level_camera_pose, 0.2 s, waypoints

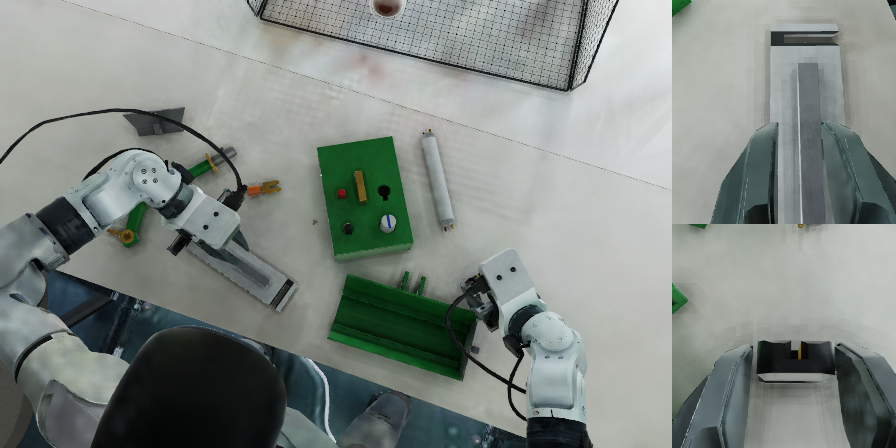R 189 862 167, -35 71 61, 87 1 49, 37. L -138 836 200, 58 71 -40, -57 0 -82, 18. Camera 889, -1 96 28, 100 1 0
R547715292465571561587501549037 L465709300558571460443500418018

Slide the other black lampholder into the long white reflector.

R547716292465571561587501549038 L465709300558571459443500418018
